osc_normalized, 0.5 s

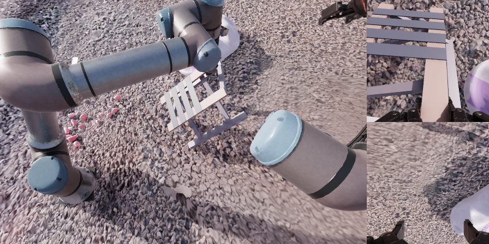R 374 -533 425, 49 2 -87, 1 100 3, 88. L 360 -115 257, 1 -6 -100, 97 24 -1, 38. Camera -188 24 894, 45 -3 -89, -10 -100 -2

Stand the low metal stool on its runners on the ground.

[0.000, 0.000, 0.000, 0.000, 0.000, 0.000, -1.00, 0.031, -0.140, -0.080, 0.019, -0.003, -0.001, 1.00]
